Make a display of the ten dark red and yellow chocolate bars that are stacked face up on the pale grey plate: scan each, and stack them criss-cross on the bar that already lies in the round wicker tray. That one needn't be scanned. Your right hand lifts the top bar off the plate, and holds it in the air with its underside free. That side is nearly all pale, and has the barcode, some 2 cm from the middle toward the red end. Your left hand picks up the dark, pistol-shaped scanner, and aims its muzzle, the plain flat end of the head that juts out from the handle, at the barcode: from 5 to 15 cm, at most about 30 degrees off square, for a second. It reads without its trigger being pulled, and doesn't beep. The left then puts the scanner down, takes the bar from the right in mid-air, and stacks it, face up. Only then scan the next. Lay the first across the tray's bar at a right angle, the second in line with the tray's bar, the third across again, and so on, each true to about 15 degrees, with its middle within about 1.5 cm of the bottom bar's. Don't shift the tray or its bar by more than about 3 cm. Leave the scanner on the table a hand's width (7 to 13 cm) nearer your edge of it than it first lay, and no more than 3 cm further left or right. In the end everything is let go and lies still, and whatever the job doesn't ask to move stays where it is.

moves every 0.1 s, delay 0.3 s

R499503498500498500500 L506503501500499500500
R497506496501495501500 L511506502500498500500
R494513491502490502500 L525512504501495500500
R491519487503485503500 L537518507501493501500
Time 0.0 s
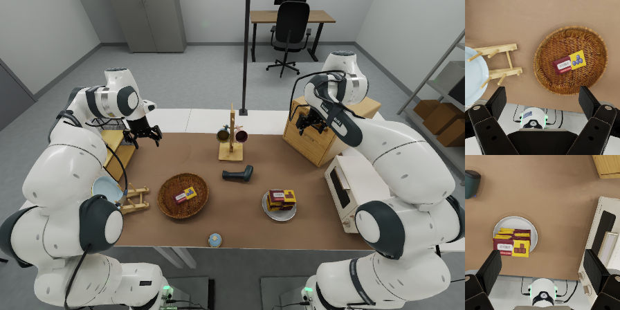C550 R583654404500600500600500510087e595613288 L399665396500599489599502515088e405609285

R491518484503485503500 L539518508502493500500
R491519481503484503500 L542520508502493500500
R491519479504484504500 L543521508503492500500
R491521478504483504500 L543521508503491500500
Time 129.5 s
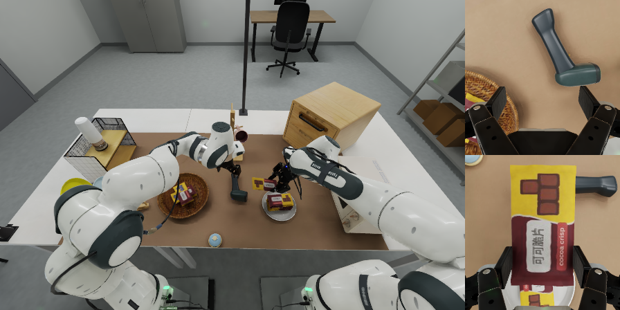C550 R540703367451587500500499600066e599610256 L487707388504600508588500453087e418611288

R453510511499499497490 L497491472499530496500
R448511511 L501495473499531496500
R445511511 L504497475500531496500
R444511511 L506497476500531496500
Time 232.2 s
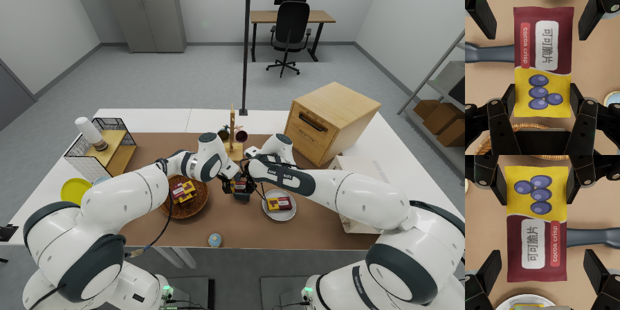C550 R507709371459591498498501600087e589610274 L492709370522598498503497400066e414608276

R500495501 L492499502
R503490501 L485499502
R512488501 L471500502501505500490
R521486500 L459501500500508500490
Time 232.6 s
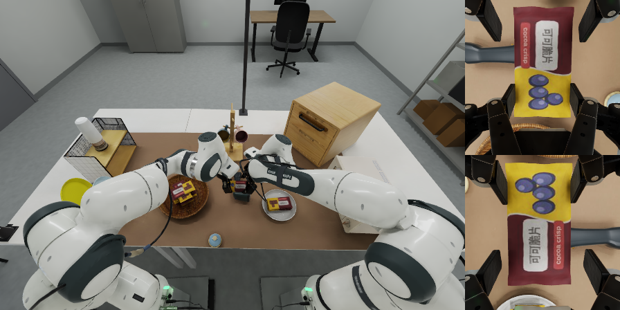C550 R507710371459591498498501600087e589610274 L492708371522598499504498400066e413608276

R523487498 L461501497500508500490
R533495496500498499500 L457503495499512500490
R541505493500497498500 L457504494498516499490
R540510491500497498500 L462504494498515499490
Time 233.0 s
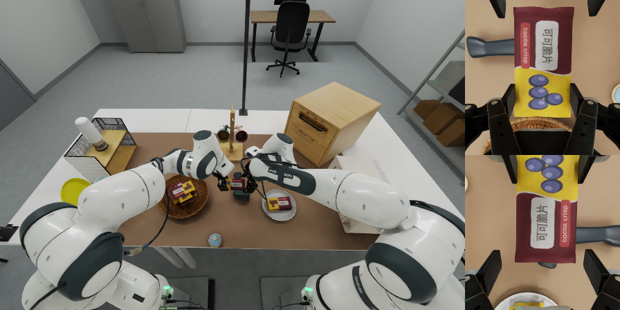C550 R510708372459591498499501600087e589610273 L484709374522598499498499400066e412608276

R544515490500497498500 L461505495498516498490
R545517489501497498500 L461505495497518498490
R543516489501497499500 L463505494497517498490
R545517489501497499500 L462505496497518498490
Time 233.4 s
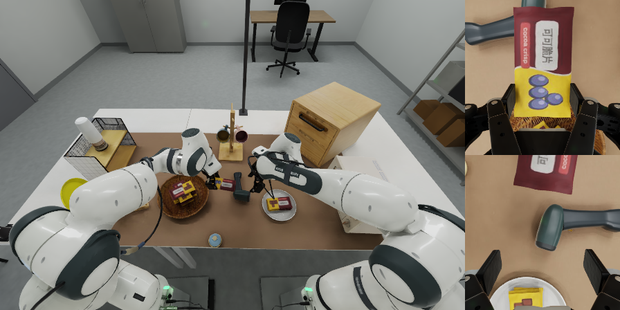C550 R519711372460592497497502600087e591610271 L473710376521598496483499401066e410608276

R546518490 L462506497497519497490
R543516491502498499500 L464507497497518498490
R543517491 L463508498497518498490
R543518492502498499500 L462508500497519498490
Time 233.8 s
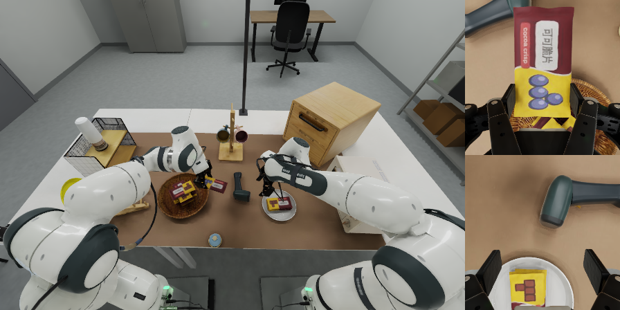C550 R531717370462593496495503600087e592610269 L462711378521597491465499406066e409608276

R541517493503498499500 L464508501497518499490
R543518494503498499500 L462507502497519499490
R544519494503498498500 L460507504497520500490
R542518494503498498500 L462507504497519500490
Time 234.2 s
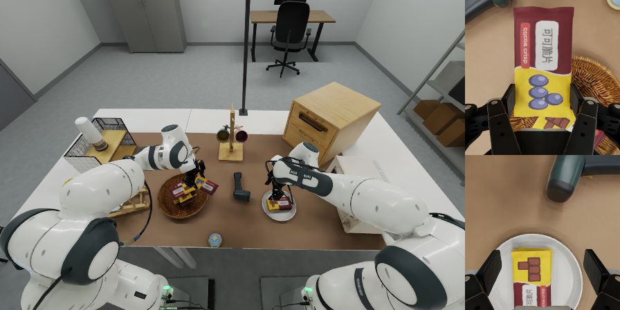C550 R543724368463593495494503600087e594610268 L451714379522597486449499414066e408608278

R542520494503498498500 L459507505497520500490
R542521494503497498500 L457507506497521500490
R536518494502498499500 L462506505497518500490
R529517496 L465508504497517501490
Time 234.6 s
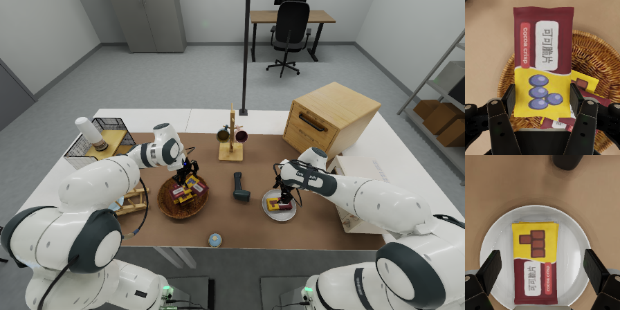C550 R554730366465594495493503600087e595610268 L440716381520596482434500425066e407608281

R521516497 L470509503497515501490
R516516499502498499500 L474509502496514501490
R512515500 L478507501496511501490
R509514501 L484509500497508501490
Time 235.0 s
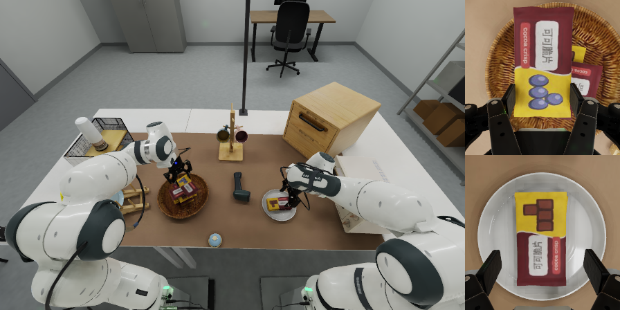C550 R563736364466594495492503600087e596610269 L430718383518596479423500437066e407609286

R507512501 L488509499497506501490
R506511501 L491510498498504501490
R505510501 L492510498498503501490
R504509502 L492510499498503501490
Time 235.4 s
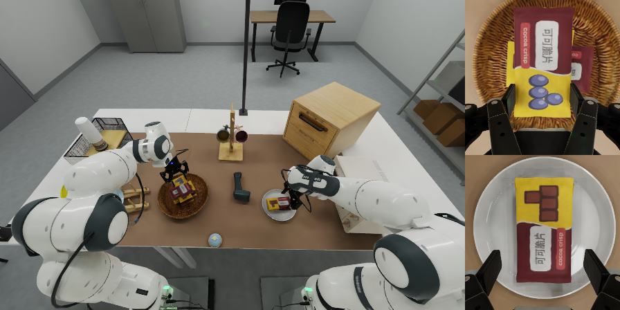C550 R565740364468594495491502600087e596610271 L425721384516596476418500443066e407610289

R503509502 L492510500499503501490
R502508502 L492510501
R501506501 L493508501
R501503501 L494505501
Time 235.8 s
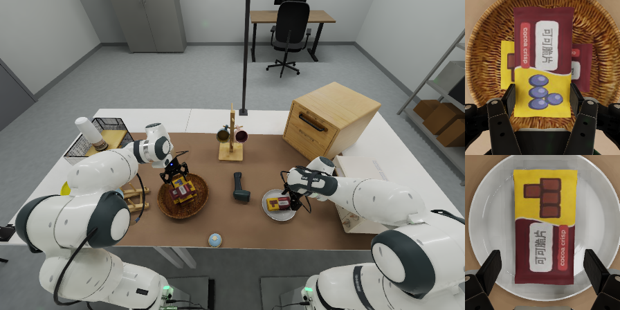C550 R565742364468595494490503599087e595610273 L424723384516595474416499445066e407610291

L495504501
L495503501
L495502501
L495502501
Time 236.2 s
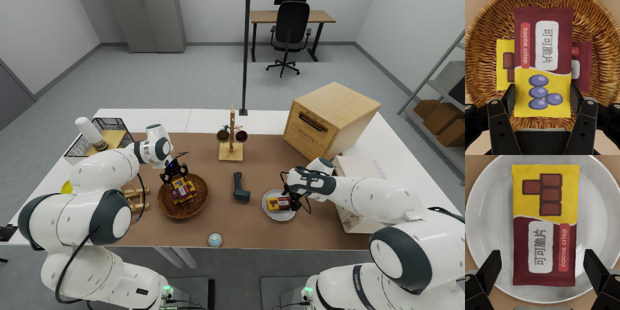C550 R566744364469595494490503599087e595610274 L424724384516595473416499446066e407611292

L496502501
L498502501
hold
hold
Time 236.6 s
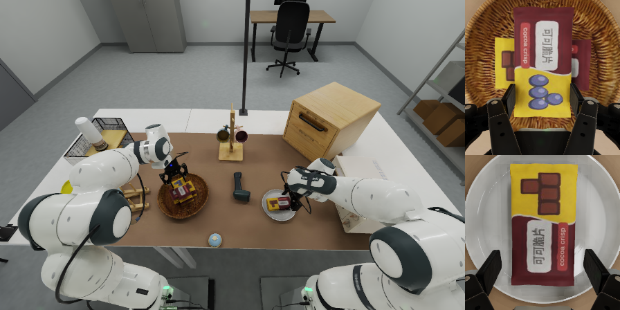C550 R566744364467594495490501600087e595610274 L423725384515595474416498446066e407611292

hold
hold
hold
hold
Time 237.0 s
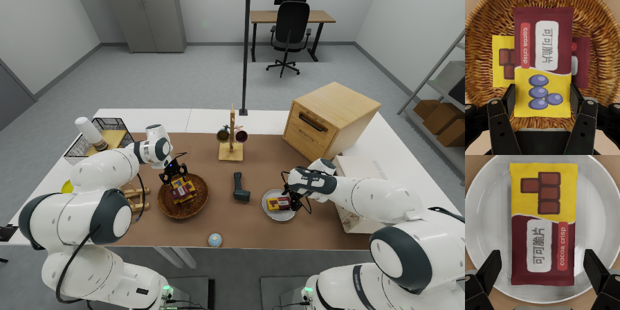C550 R566744364467594496490501600087e595610274 L423725384514595474415498447066e407611292

hold
L500501501
L501502502
L502503502
L502504502
L502504502
L501502501
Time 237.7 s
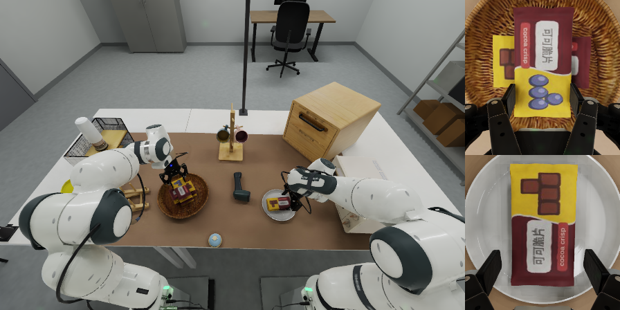C550 R566744364467594496490501600087e595610274 L423725384514595474415498447066e407611292

R500500500500500500460 L501501501500500500522
R500500500500500500460 L501500501500500500522
R500500500500500500460 L501500501500500500522
R500500500500500500460 L501500501500500500515
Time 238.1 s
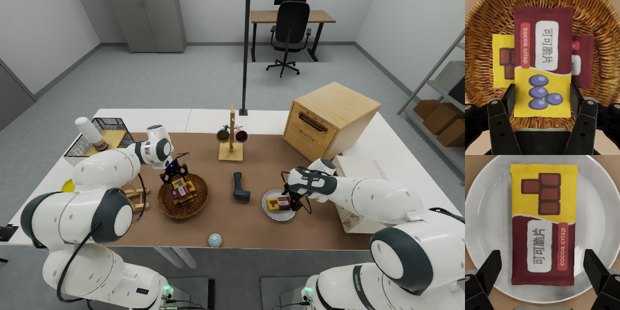C550 R566744364467594496490501600085e596610273 L423726385514595474415498447066e407611293

R500501500500500500460
R500501500500500500460
R500501500500500500460
hold
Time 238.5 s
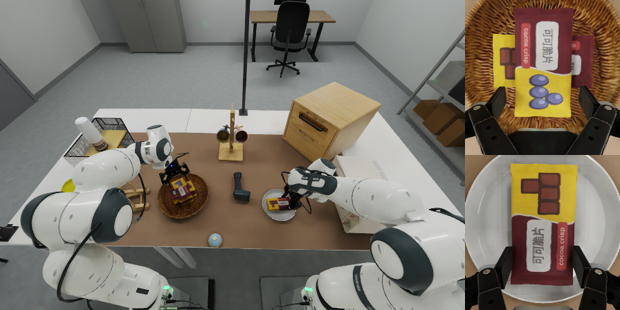C550 R566743364467594496490501600066e596610273 L423726385514595474415498447087e407611293

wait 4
R500497500 L500490502500499500500
R500492500 L499479505
R500488500 L503475506499493501500
R500483500 L507473504498488502500
R499480500499500501490 L515480500497481503500
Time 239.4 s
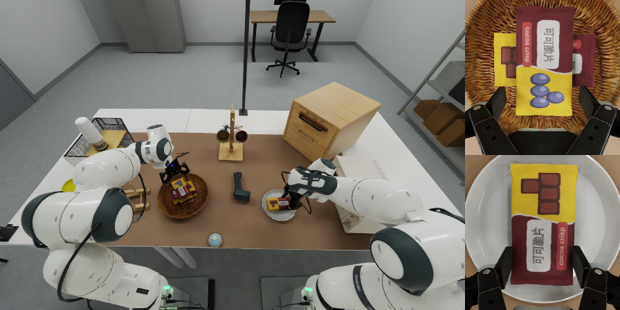C550 R566743364467594496490501600066e596610273 L423725386514596475415499447087e407611293

R499478498498501502490 L523487497497477503500
R498476498498501503490 L529492494497474503500
R497475499498502504490 L533495494497472503500
R495474501498502505490 L533497495498470503500
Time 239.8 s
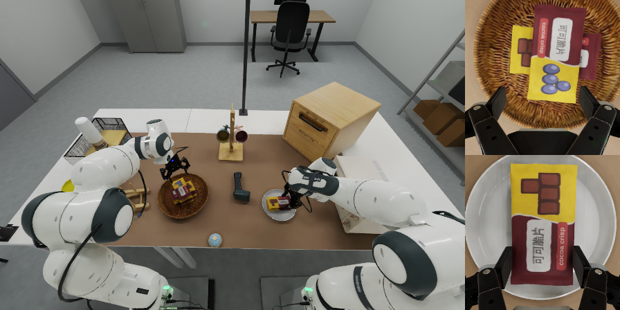C550 R565740365466594497490499599066e596610270 L425720390514596477423496436087e408611293

R493474501498503507490 L533498496499470503500
R492474502497503508490 L532499496499470502500
R491475503497502509490 L532500495499470502500
R490476503498502510490 L531500494499469502500
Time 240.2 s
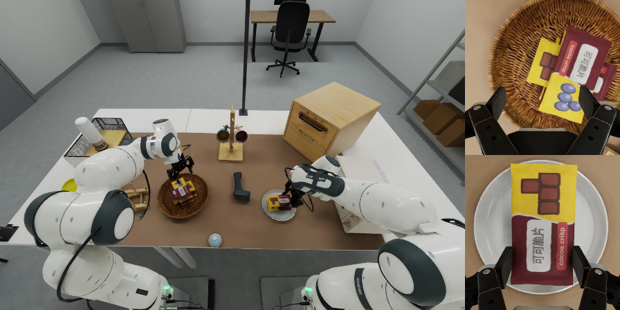C550 R565735365463593498492498600066e597610267 L434720390515596479443491419087e409611292

R489476504499501511490 L531500494499469503500
R489477503499501511490 L531499494500469503500
R489477503499501511490 L531499493500469503500
R489476504499500511490 L531499493500470502500
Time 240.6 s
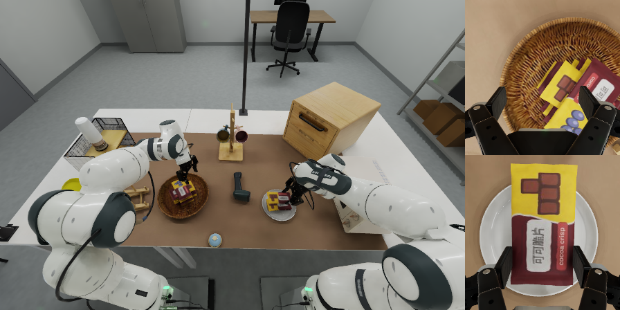C550 R563730365455589500496498600066e598610264 L443721391517597483468489406087e410611292

R489476504499500511490 L530499493499470502500
R489476504499500511490 L529499493499470502500
R489476504499500511490 L529500494499469503500
R489476504499500511490 L528501494499469503500
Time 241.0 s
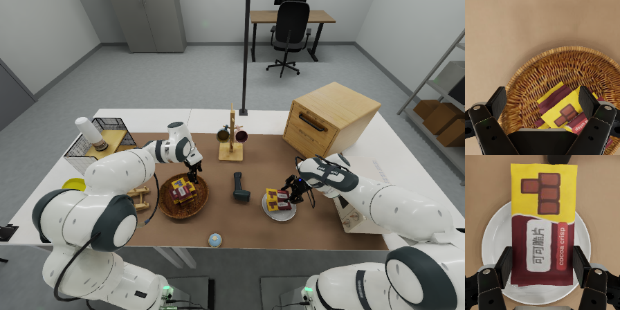C550 R560725366446584501499498600066e599610263 L452721391516598488495488401087e412611292

R489476504499500511490 L528502495499470503500
R488476504499500511490 L526503496499470504500
R488476503500501511490 L525504497499470505500
R489475503500501511490 L525504498499470505500
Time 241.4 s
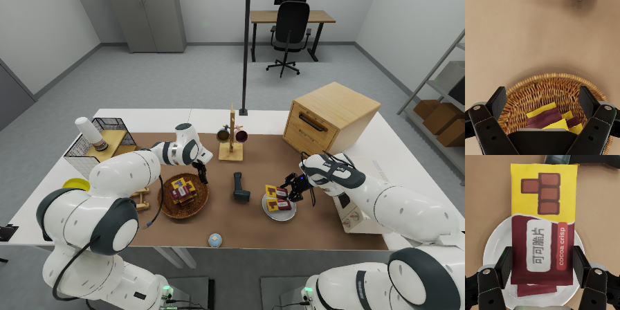C550 R558721367438579503502498600066e600610262 L461721391517598492524488404087e413611291

R489475503500500511490 L526504500499471505500
R489475503500500511490 L527504502499471505500
R489475503500500512490 L527503503499471505500
R489476503500500512490 L528503504499470505500
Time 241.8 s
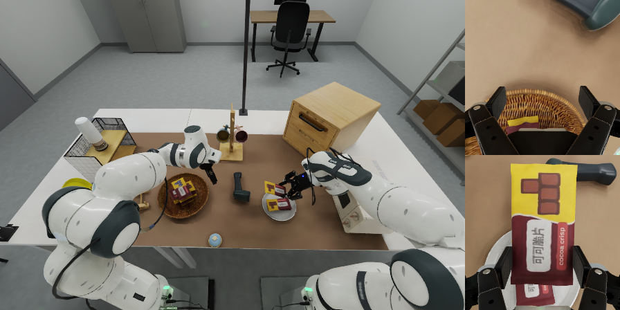C550 R555716368431573505505498600066e600610261 L469722390514599495550489414087e415611292

R490476504500500511490 L528503505499470504500
R490476504500500511490 L528503505499470504500
R489475504500500511490 L528503505499471504500
R489474504500500511490 L528503505499471505500
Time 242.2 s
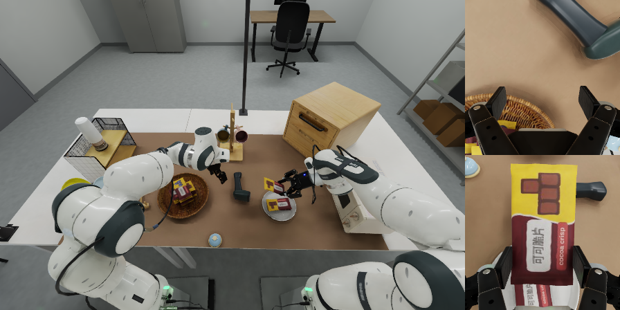C550 R552711369424565507508498600066e601610260 L478722390510599498572491432087e418612294

R489474504500500511490 L528503505499471505500
R490474503500500511490 L528503505498470505500
R490475503500500512490 L528503504498470505500
R493480503500499509490 L518502502498478504500
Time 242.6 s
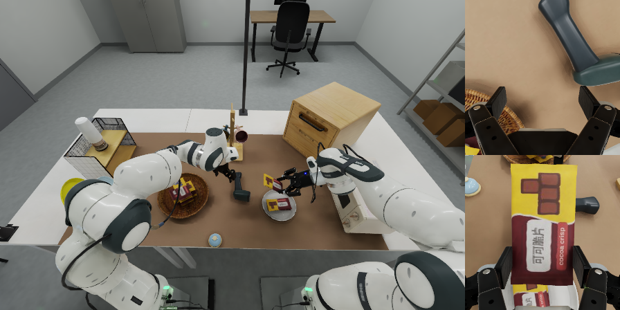C550 R550707370419558509511499599066e602610259 L486723391507600500589494454087e421614297

R493481502501499508490 L516501502497480504500
R493482502501499508490 L514500501497481504500
R492482502501499508490 L513499501497482505500
R494485501500498506490 L509499500498486504500
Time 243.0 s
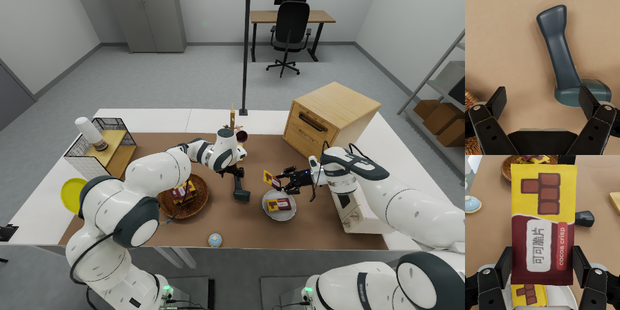C550 R548703370415551511513500599066e602610259 L494724391504600501597496476087e425617300

R496486500500498505490 L508499500498488504500
R496486500500498505490 L506499500498488503500
R495485501501498505490 L506499500498488504500
R495485501501499505490 L506499500498488504500
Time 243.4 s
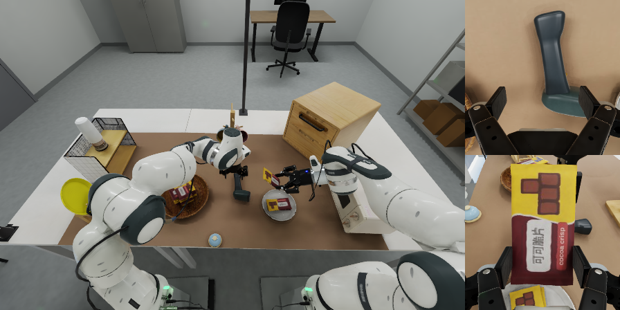C550 R546700371412547512514500599066e603610259 L498725392502600501599498489087e427618303

R495485501501499505490 L506499500499488504500
R496486501501498505490 L505499500499489504500
R497488500501498504490 L502499500499492503500
R498490499501498504490 L499498500499495503500
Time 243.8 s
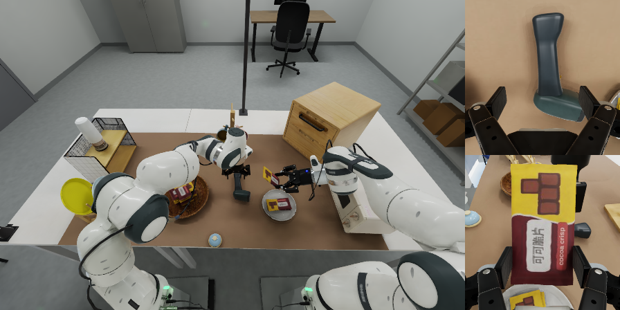C550 R546699372411544514515500599066e603610259 L501725392501600500600499499087e429620304

R498491499500498503490 L497498500499496502500
R498491499500497503490 L496498499499497503500
R498492498500497502490 L496497499499497502500
R498493500 L496497498499498502500
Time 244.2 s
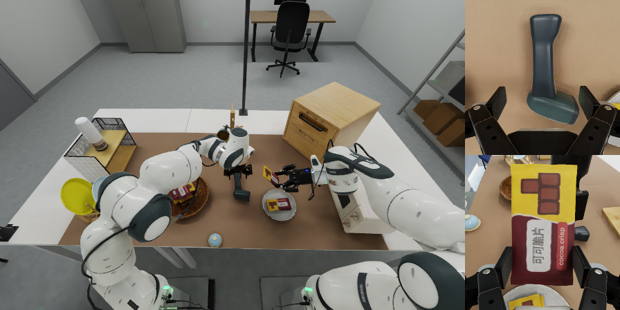C550 R545697372410542514515500599066e603610259 L503725392500600500600500504087e430620305

R499495501 L497498499
R500497501 L498499499
hold
R501501501
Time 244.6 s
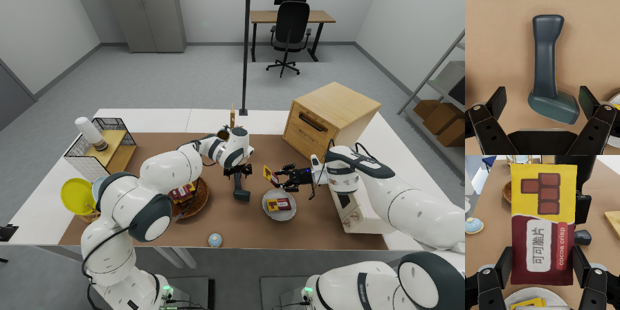C550 R544696371409540512514500599066e603610259 L502725392499600499600501505087e430620305

R501502500
R502503500
R502503500
R501503500
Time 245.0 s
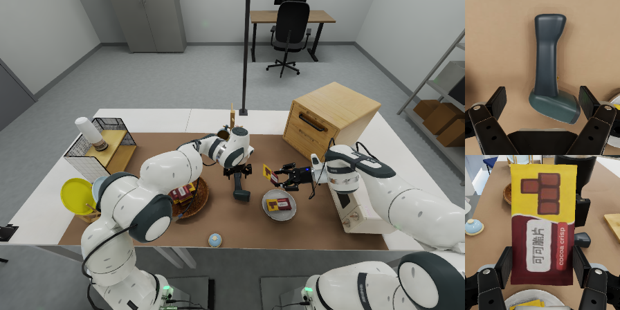C550 R544695371409540512513500599066e603610259 L502725392498600499600502506087e431620305

R501502501
R501502501
hold
hold
hold
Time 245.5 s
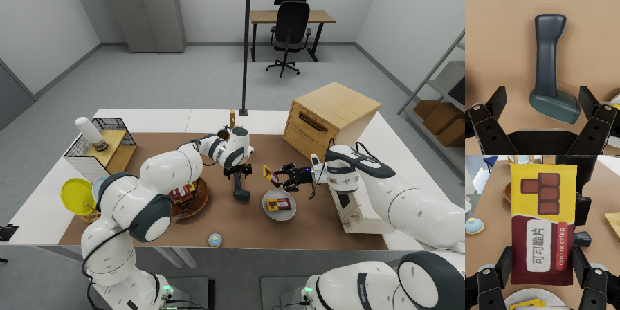C550 R545695371409541512513500599066e603610259 L502725392498600499600502506087e431620305

hold
hold
hold
L500507500500500500486
